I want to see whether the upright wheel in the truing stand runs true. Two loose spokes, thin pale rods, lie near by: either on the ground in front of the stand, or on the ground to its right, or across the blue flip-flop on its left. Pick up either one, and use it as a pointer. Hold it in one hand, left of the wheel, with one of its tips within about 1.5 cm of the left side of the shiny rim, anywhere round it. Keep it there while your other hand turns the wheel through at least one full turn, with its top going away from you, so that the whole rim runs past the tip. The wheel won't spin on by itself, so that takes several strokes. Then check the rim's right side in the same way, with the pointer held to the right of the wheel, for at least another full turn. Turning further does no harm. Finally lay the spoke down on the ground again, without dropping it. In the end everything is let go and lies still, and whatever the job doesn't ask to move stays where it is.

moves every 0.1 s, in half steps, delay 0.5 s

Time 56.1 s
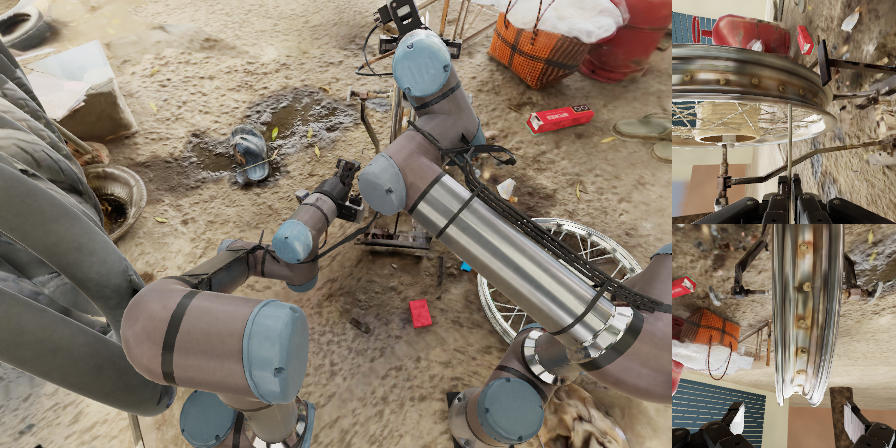C558 R540623434517545588401504517087 L510693407540525588493597475005

L499500494
hold
L514496502502500500495
L551488510506502501495
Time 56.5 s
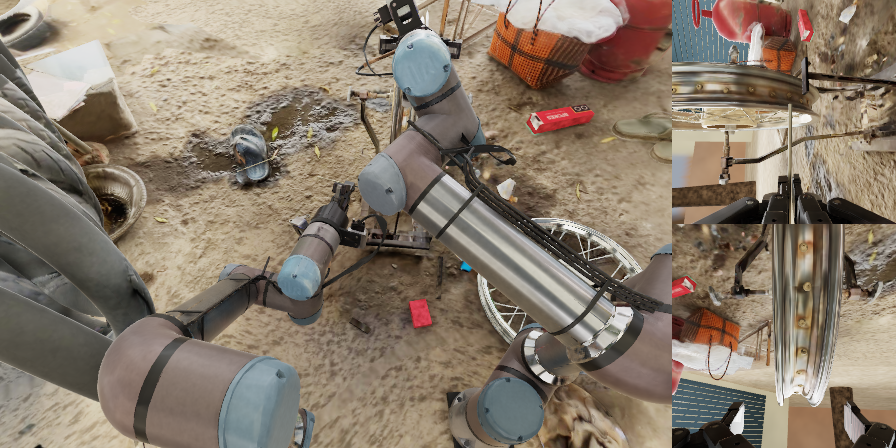C558 R540623434517545588401504517087 L507693396532525591495597475005

L606478519514504500495
L671470519520506499495
L732472503525506496495
L775480475528508490495
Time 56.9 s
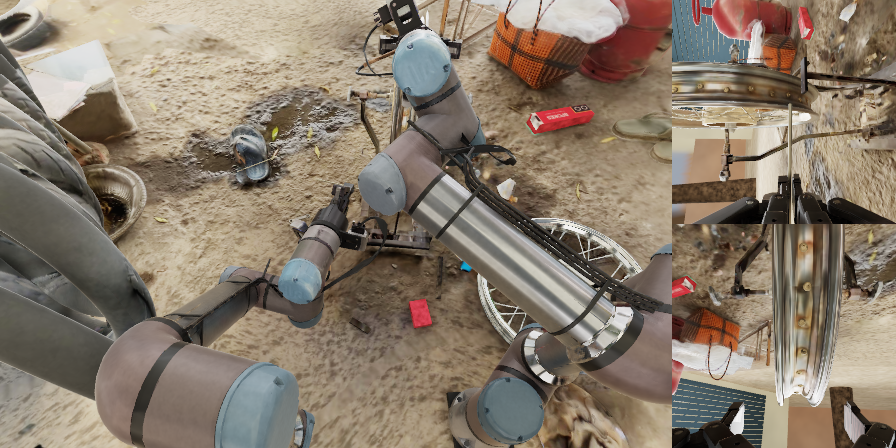C558 R540623434517545588401504517087 L507693396531525591496597475005

L724488469522506491495
L726500441520506489495
L702510425518504487495
L668514427514504488495
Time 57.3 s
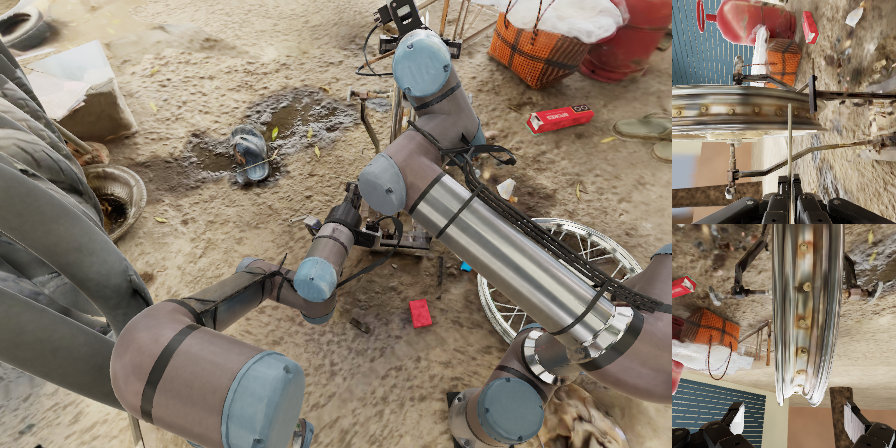C558 R540623434517545588401504517087 L520690398533520592495598481005

L621512442509502491495
L573510461505502495495
L540506478
L520502489
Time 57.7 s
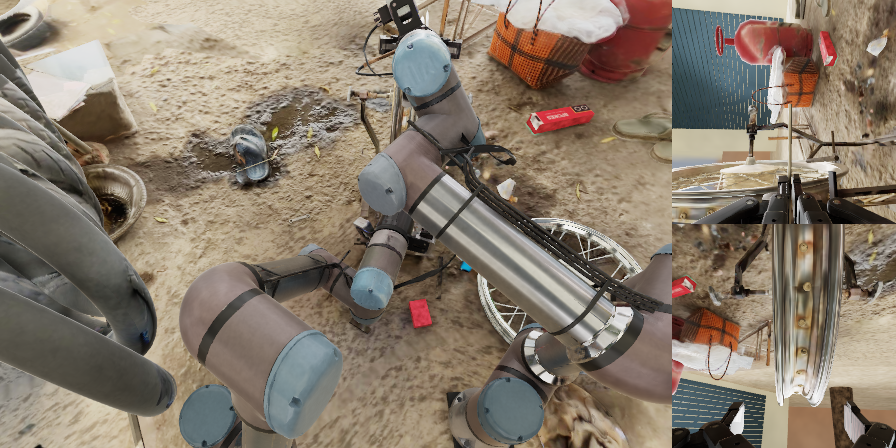C558 R540623434517545588401504517087 L549689394536510593498600490005

L509502495
L504500499
hold
hold
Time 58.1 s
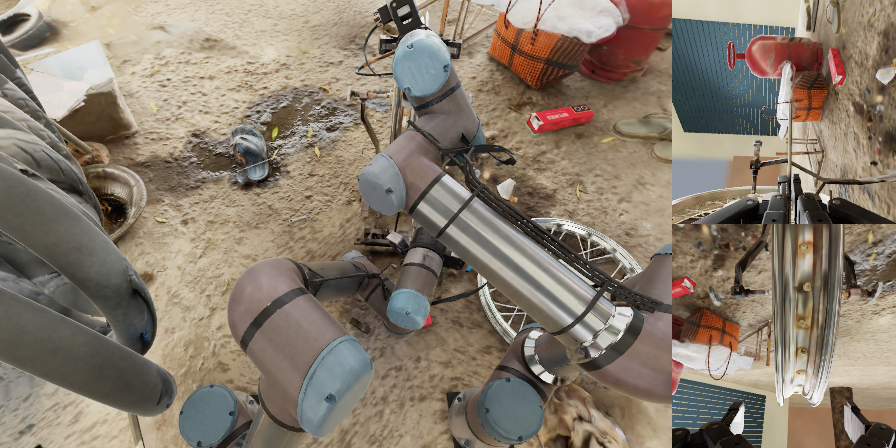C558 R540623434517545588401504517087 L563690387537505593502600494005

L504500525
L506500574
L509500599
L506502590
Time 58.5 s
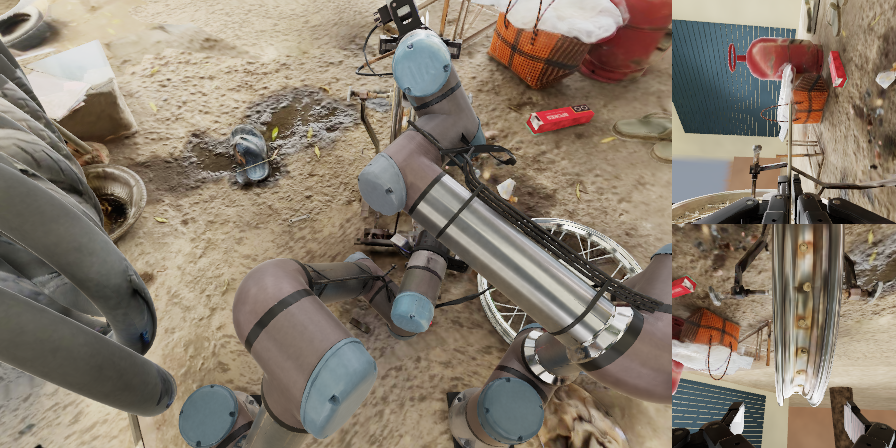C558 R540623434517545588401504517087 L564690387537505593502600494005

L504502565
L502502539
L501502520
L500500510
L499500504
hold
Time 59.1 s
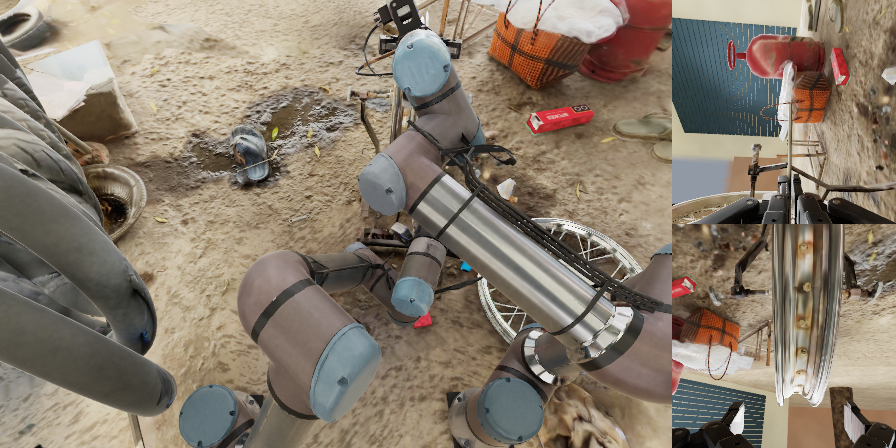C558 R540623434517545588401504517087 L565690396537505593502600494005

hold
hold
hold
hold
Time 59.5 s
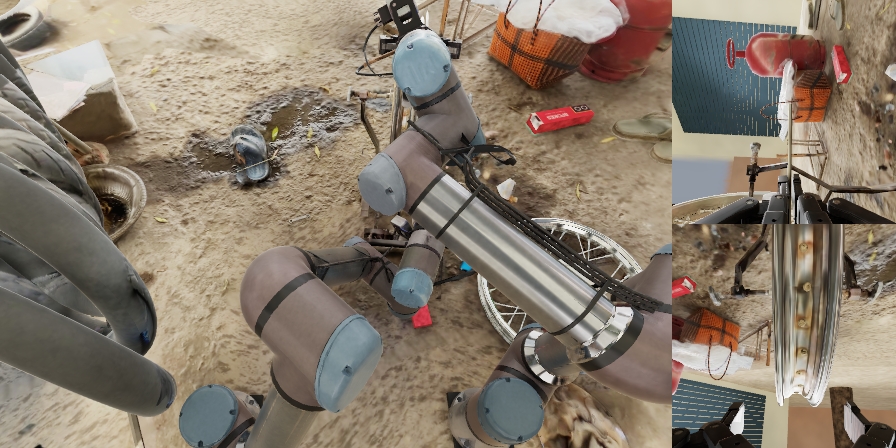C558 R540623434517545588401504517087 L565691399537505593502600494005

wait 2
R496524489496500501500
R484588461485498504500
R476676421473498506500
R475760375460498508500
R481728390467498507500
R495762366461502506500
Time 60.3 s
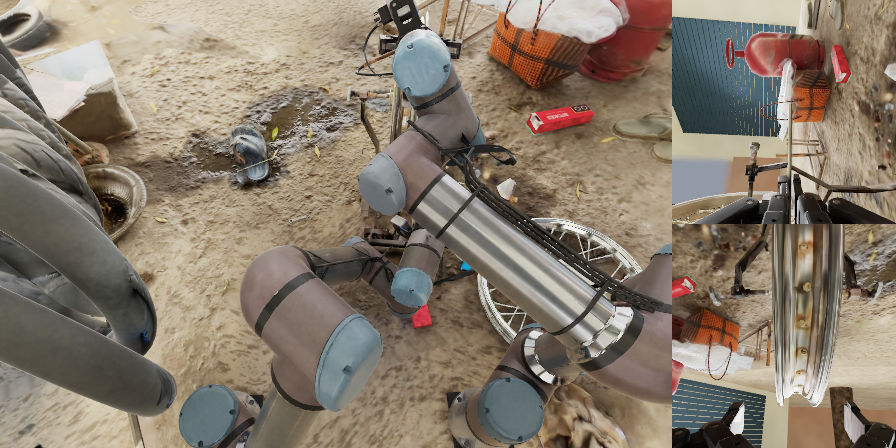C558 R540623434517545588401504517087 L565691399537505593502600494005

R502692399471502503500
R514702389471504503500
R518672402475504502500
R516628426482504501500
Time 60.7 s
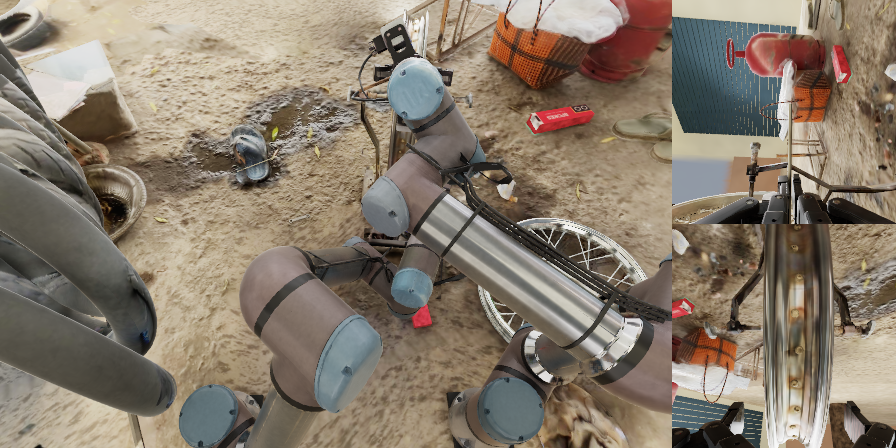C558 R537644424515555582401503515087 L565691399537505593502600494005

R512584451488502500500
R506546473494502499500
R504522486
R501510492
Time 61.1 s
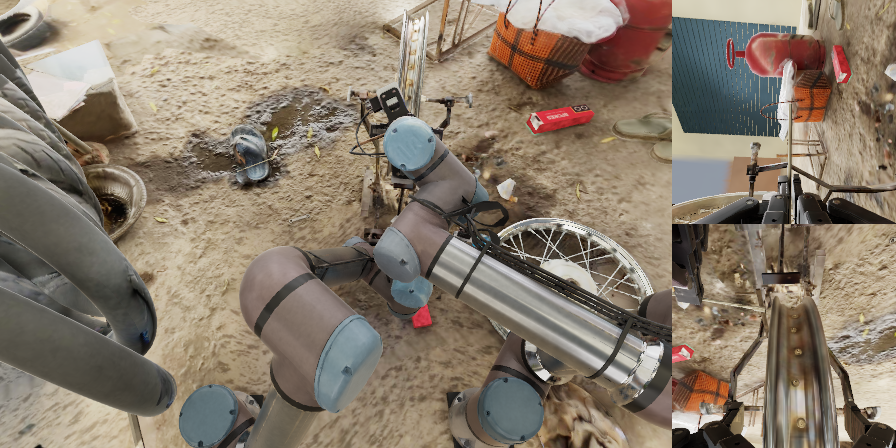C558 R538669411514566574401504516087 L565690399537505593502600494005

R501504496
hold
hold
hold
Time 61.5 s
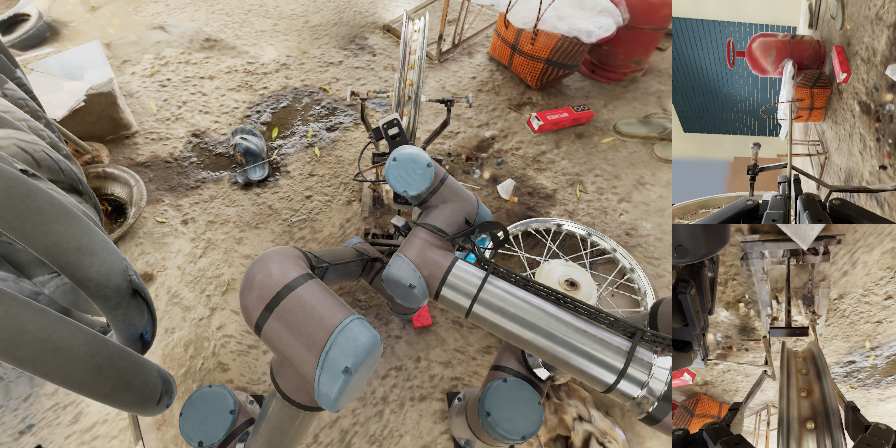C558 R539679405515569571402504517087 L565690399537505593502600494005

R503492507
R506482515
R507476517
R505472517
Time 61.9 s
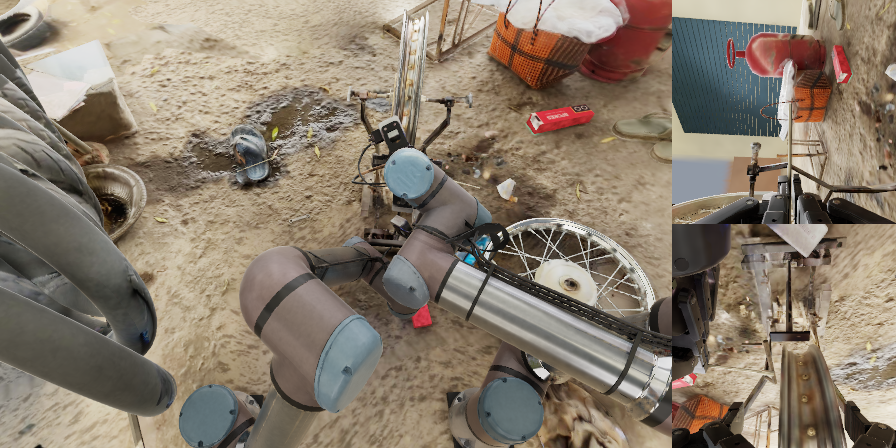C558 R539679405516569571402504517087 L565690399537505593502600494005

R504458515
R502446512502498500500
R501414520506498499500
R502388529511500498500
R505368543512500498500
R508358554514500498500
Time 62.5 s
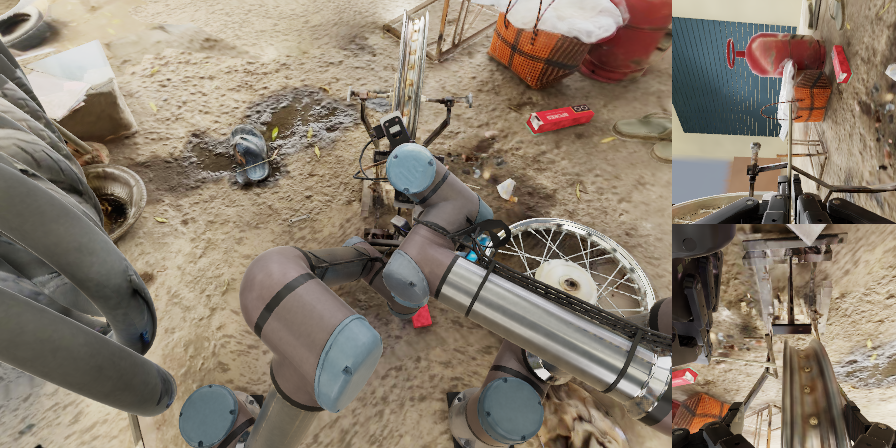C558 R540677406515569571402505517087 L565690399537505593502600494005

R509358570514500498500
R513362581514500498500
R515370598515500496500
R519378608517500497500
